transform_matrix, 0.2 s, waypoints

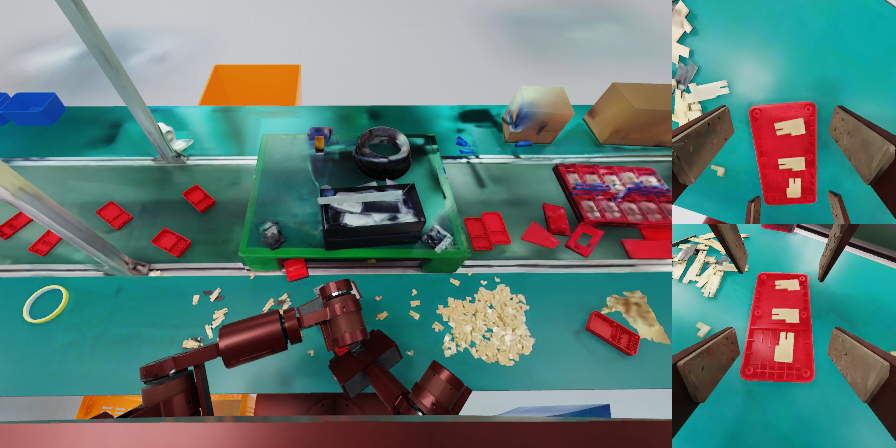R 234 -25 32, 57 38 -73, 55 -83 0, 69. L 305 24 36, 15 9 -98, 45 -89 -1, 74. Base. Head 0 57. Camera 82 1 798, 54 0 -84, 0 -100 0
right matrix: 0.604 0.553 0.574 0.234 0.402 -0.833 0.380 -0.025 0.689 0.002 -0.725 0.032; gripper: 0.069
left matrix: 0.880 0.449 0.154 0.305 0.440 -0.893 0.090 0.024 0.178 -0.011 -0.984 0.036; gripper: 0.074
base: 0.000 0.000 0.000
head: 0.000 1.001

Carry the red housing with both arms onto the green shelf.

right matrix: 0.604 0.553 0.574 0.234 0.402 -0.833 0.379 -0.026 0.688 0.002 -0.726 0.031; gripper: 0.074
left matrix: 0.880 0.449 0.154 0.305 0.440 -0.893 0.091 0.024 0.178 -0.012 -0.984 0.036
head: 0.000 0.999
